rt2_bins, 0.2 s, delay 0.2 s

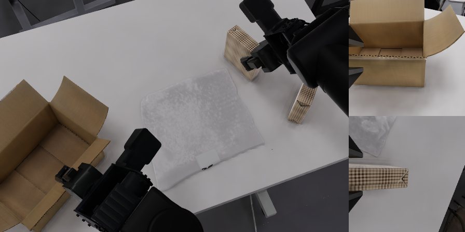R 617 -279 92, 51 8 -86, 39 -91 14, 48. L 429 176 143, 52 44 -73, -59 -44 -68, 31. Camera 144 62 926, 41 -13 -90, -30 -95 0

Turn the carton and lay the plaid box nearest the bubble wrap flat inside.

0 128 128 128 128 128 128 173 128 128 128 128 128 128 212
